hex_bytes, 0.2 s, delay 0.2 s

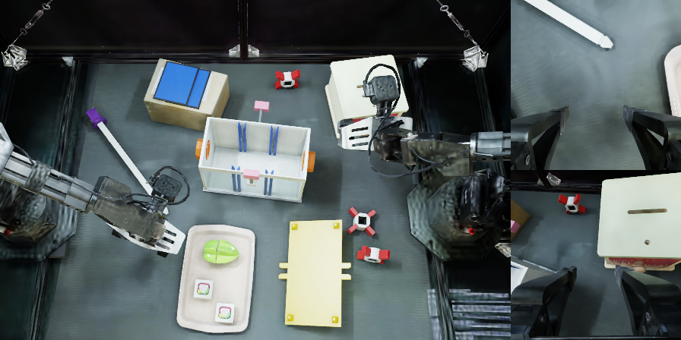R 212 925 478, -27 73 62, 96 17 22, 46. L -233 1016 253, -18 97 16, 90 23 -36, 63. Camera 1066, 0 93 37, 100 0 0

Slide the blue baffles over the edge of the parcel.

7AD8C08CC79E7347E6470A8374777C7EE7CB7BF000
